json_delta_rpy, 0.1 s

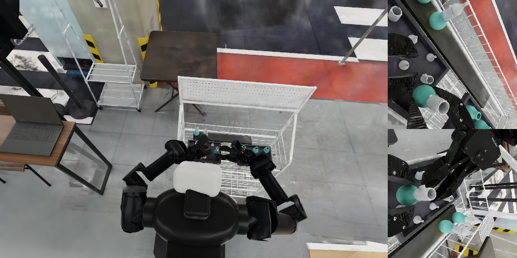R 450 -122 103, 35 73 -59, 90 -43 0, 37. L 476 -71 83, 50 -47 -73, -68 -73 0, 24. Camera -101 12 1335, 50 2 -87, 7 -100 2

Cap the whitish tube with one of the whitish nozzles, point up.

{"right": {"grip": 0.00}, "left": {"position": {"x": 0.0, "y": -0.1, "z": -7.0}, "grip": 0.26}}
